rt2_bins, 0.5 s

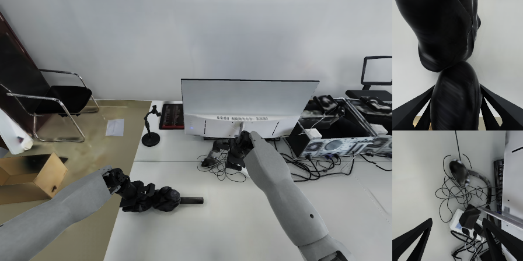R 650 -100 158, 35 14 -93, 92 -21 32, 89. L 483 297 55, -1 -30 -96, -100 -4 2, 69. Base. Camera 159 60 811, 72 0 -70, 1 -100 1

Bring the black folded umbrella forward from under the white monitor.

0 154 167 116 101 155 182 3 128 126 122 128 127 128 174 128 128 128
